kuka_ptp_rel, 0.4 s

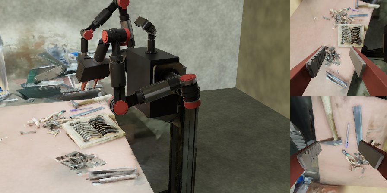R joints 79 88 -93 -120 -2 -44 -2, 283 -469 178, 8 0 -100, 1 100 0, 70. L joints -165 -97 102 -104 -71 136 -5, 439 171 348, 12 -55 -82, -98 -22 0, 44. Torso joints 647. Base. Head -9 49. Camera 830 1537 814, -41 -84 -34, -90 44 0

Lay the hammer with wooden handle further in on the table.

L: GRIP(42.4)
SET_base({forward 8.0, left 0.2, turn_left 0.18})
